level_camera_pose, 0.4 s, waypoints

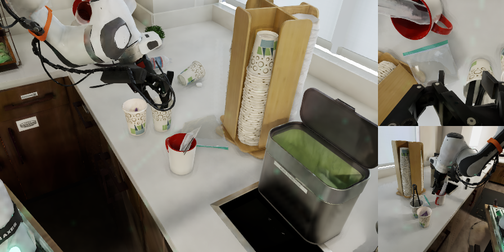R -95 551 861, 33 94 11, -87 26 42, 54. Camera 749, 1 61 80, 100 -1 0
R476638465533594511413526542054

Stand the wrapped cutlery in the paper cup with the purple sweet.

R488631450515599504401516494054
